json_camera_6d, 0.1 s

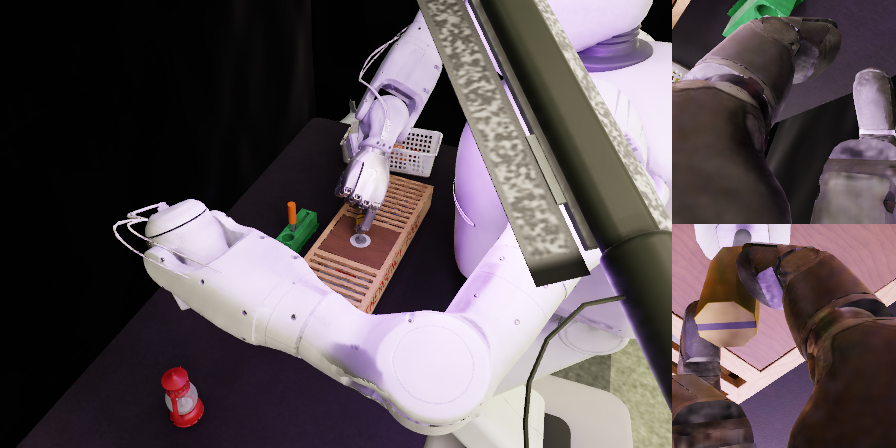R 53 -3 1047, -22 66 72, 43 -59 68, 18, tips -45 -81 197, -44 -107 197, -26 -77 96, -5 -81 91, 14 -87 80. L -201 58 821, 19 52 83, -83 -36 41, 15, tips -40 83 193, -39 105 192, -22 72 103, -2 75 100, 16 82 88. Camera 804, 1 -75 -66
{"right": {"position": [0.053, -0.003, 1.047], "rotation": [-0.875, -0.458, 0.156, 0.432, -0.594, 0.679], "gripper": 0.018, "thumb": [-0.045, -0.081, 0.197], "index": [-0.044, -0.107, 0.197], "middle": [-0.026, -0.077, 0.096], "ring": [-0.005, -0.081, 0.091], "little": [0.014, -0.087, 0.080]}, "left": {"position": [-0.201, 0.058, 0.821], "rotation": [-0.519, 0.771, -0.369, -0.835, -0.363, 0.414], "gripper": 0.015, "thumb": [-0.040, 0.083, 0.193], "index": [-0.039, 0.105, 0.192], "middle": [-0.022, 0.072, 0.103], "ring": [-0.002, 0.075, 0.100], "little": [0.016, 0.082, 0.088]}}

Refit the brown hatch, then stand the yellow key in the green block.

{"right": {"position": [0.053, -0.003, 1.047], "rotation": [-0.822, -0.521, 0.229, 0.531, -0.558, 0.637], "gripper": 0.000, "thumb": [-0.045, -0.081, 0.197], "index": [-0.043, -0.107, 0.197], "middle": [-0.026, -0.077, 0.096], "ring": [-0.005, -0.081, 0.091], "little": [0.014, -0.087, 0.080]}, "left": {"position": [-0.202, 0.058, 0.821], "rotation": [-0.518, 0.771, -0.370, -0.835, -0.362, 0.415], "gripper": 0.017, "thumb": [-0.040, 0.084, 0.193], "index": [-0.039, 0.104, 0.192], "middle": [-0.022, 0.072, 0.103], "ring": [-0.002, 0.075, 0.100], "little": [0.016, 0.082, 0.088]}}
